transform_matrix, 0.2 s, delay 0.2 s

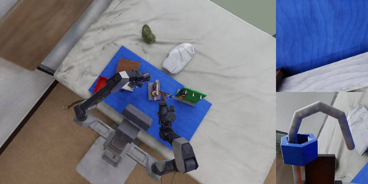R 397 -78 309, 84 47 -28, -11 -36 -93, 37. L 403 193 50, 1 38 -93, -100 0 -1, 31. Camera 208 -14 1204, 13 9 -99, 55 -83 -1
right matrix: 0.533 -0.114 0.839 0.397 -0.810 -0.355 0.467 -0.078 0.245 -0.928 -0.281 0.309; gripper: 0.037
left matrix: 0.005 -1.000 0.010 0.403 -0.927 -0.001 0.375 0.193 -0.375 -0.011 -0.927 0.050; gripper: 0.031

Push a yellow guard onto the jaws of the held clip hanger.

right matrix: 0.534 -0.114 0.838 0.397 -0.810 -0.355 0.467 -0.078 0.245 -0.928 -0.282 0.309; gripper: 0.000
left matrix: 0.003 -1.000 0.011 0.403 -0.928 0.001 0.374 0.193 -0.374 -0.011 -0.927 0.056; gripper: 0.000
